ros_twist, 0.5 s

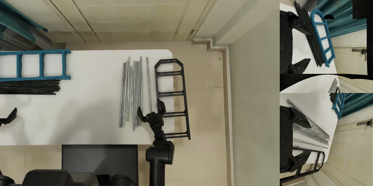R 376 -355 126, 72 25 -65, 37 -93 5, 104. L 378 455 121, 76 -29 -59, -38 -92 -3, 108. Camera 319 -307 1434, 9 0 -100, -1 -100 0

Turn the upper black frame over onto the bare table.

right_twist: {linear: {x: 0.021, y: -0.051, z: -0.019}, angular: {x: -0.35, y: 0.25, z: 0.55}}
right_gripper: {position: 0.080}
left_twist: {linear: {x: 0.000, y: 0.000, z: 0.000}, angular: {x: 0.00, y: 0.00, z: 0.00}}
left_gripper: {position: 0.108}
